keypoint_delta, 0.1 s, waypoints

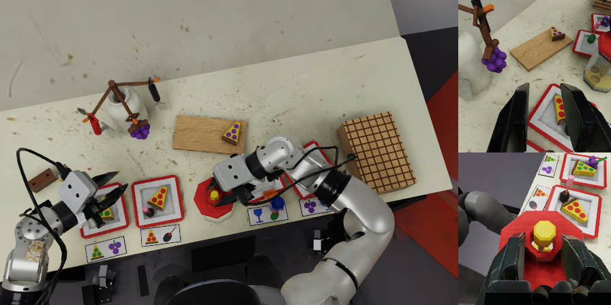R -28 818 157, -72 57 -39, -49 -1 87, 28. L -206 779 177, 65 42 63, 69 0 -72, 25. Camera 935, 0 96 29, 100 0 0

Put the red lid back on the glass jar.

R499502500498501506504502495 L500499502502502494497502501
